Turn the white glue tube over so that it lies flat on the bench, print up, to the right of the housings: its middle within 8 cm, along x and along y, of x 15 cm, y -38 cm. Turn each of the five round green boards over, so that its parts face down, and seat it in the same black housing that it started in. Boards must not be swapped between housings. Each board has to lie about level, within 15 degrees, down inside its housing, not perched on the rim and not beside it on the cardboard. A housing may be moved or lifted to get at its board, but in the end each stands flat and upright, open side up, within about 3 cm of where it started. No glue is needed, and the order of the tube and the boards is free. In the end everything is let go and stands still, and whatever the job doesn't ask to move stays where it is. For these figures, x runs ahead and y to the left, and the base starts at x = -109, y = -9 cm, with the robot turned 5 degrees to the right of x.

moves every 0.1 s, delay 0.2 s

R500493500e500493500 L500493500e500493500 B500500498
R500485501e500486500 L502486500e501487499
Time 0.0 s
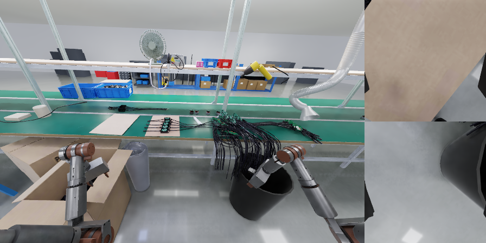C529 R612656361499596527577484562072e649630292 L389656361500596526579484559072e417637292 E500530

R500481501e500482500 L502483500e501483499
R501482501e499481497 L501484501e500481496
R500482500e500479497 L501482500e500480496
R500482500e500481499 L501482500e500481498
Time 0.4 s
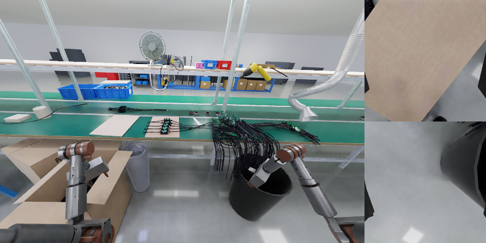C528 R610657360499597526576484563072e648632291 L387657358499596526578484560072e416639290 E500530

R501482501e499480497 L501483501e500480495
R500481501e499479497 L501482500e500479495
R500482500e499481499 L501483500e500481497
R500482500e500482500 L501483500e501483499
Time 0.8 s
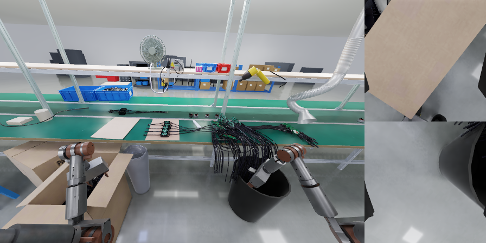C529 R612658359499596526576484563072e650633291 L388658356499596526578484560072e418639288 E500530

R500482500e500482500 L501483500e501483499
R500482501e499481497 L501483501e500481496
R500481501e499479497 L501482499e500479496
R500482500e500481499 L501482499e500481498
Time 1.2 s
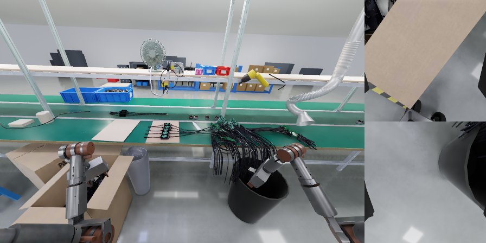C528 R609652357499597526577484561072e646627288 L386652359500596526579484559072e414634291 E500530

R500482500e500482500 L502482500e500482499
R500482501e500482500 L501483500e501483499
R500481501e500482501 L501483500e501483499
R501482501e499481497 L501483501e500481496
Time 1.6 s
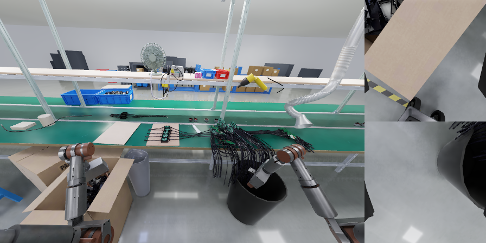C529 R605662358498597526576484563072e644637290 L382663356499597526578484560072e412643288 E500530

R500482500e499480497 L501482500e500480496
R500482500e500481499 L501482500e500481498
R500482500e500482500 L501483500e500483499
R500482500e500482500 L501483500e501483499
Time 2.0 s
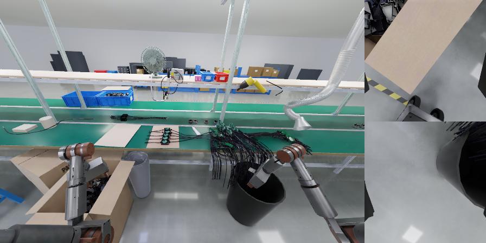C528 R609655363498596526575484564072e649630295 L386655356499596526577484562072e417637289 E500530

R500482502e499481498 L501483501e500481496
R500484501e499482498 L501485500e500483496
R500492500e500491499 L501493500e501492498
R501498500e500497498 L501498500e500497497
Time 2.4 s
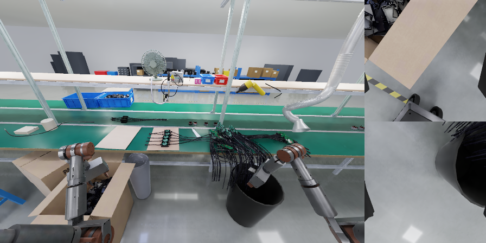C529 R610658360498596527576484563072e649634291 L387659357499596526578484560072e416641289 E500530

Re499497497 L502499500e500497496
Re499497498 Le500497496
Re499497498 Le500497496
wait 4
E500594
E500594
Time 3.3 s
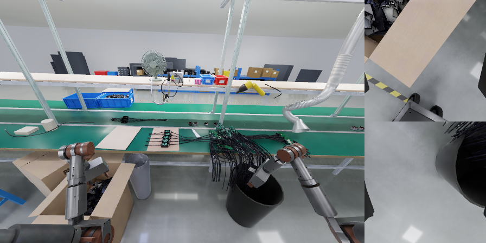C529 R610659360498596527576484563072e649634291 L387660357499597526578484560072e416641289 E500532

E500546
E500509
hold
hold
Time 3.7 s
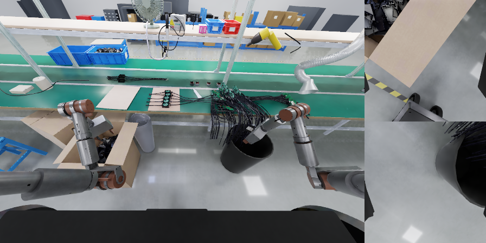C548 R611652360498596527576484563072e650628291 L388653357500597526578484560072e418634290 E500549

B505502500
B509503500
B514505501
B517506501
B518507501
B519507500
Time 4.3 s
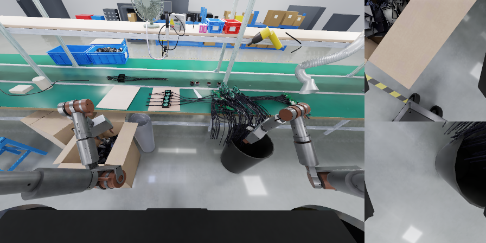C548 R611652360498596527576484563072e650628292 L388653358500597526578484560072e418634290 E500549

B519507500
B519507500
B519507500
B518507501
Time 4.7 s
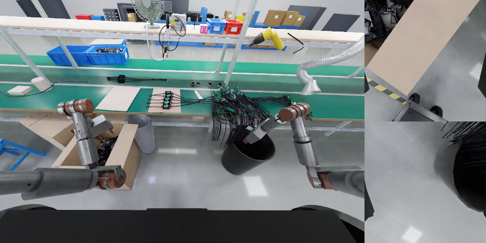C548 R609653357499596527577484562072e646628288 L386654358500597526579484559072e414635289 E500549

B518507501
B518507500
B519507500
B519507501
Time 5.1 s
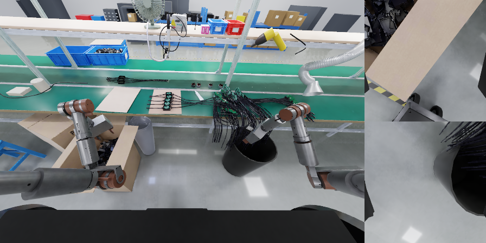C548 R613653357498596527576484563072e651629288 L390654355500597526579484560072e419635287 E500549

B519507501
B519508500
B518508501
B518508501
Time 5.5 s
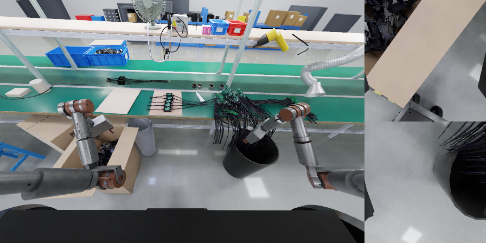C548 R610654354499596527577484562072e648629285 L387654354500597526579484559072e415636286 E500549

B518507500
B519507500
B519507501
B519507501
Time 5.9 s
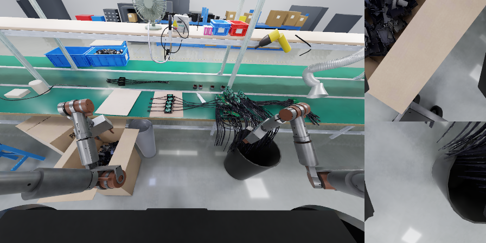C547 R609650358499596527577484562072e647626289 L386651359500597526579484559072e414632291 E500549

B519507501
B518507501
B518507500
B518507500
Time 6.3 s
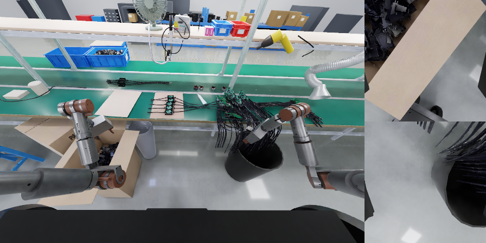C546 R609645359499596527577484562072e646620290 L386645359500597526579484559072e414627291 E500549

B519507500
B519507501
B519507501
B519507501
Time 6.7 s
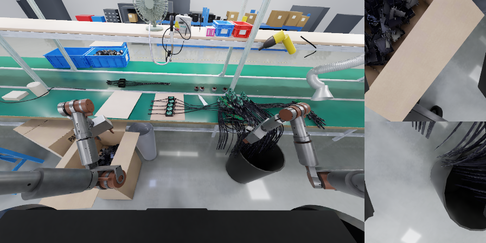C547 R608649357499596527577484562072e646624288 L385649357500597526579484559072e414631288 E500549

B518508501
B518508500
B518508500
B519507501
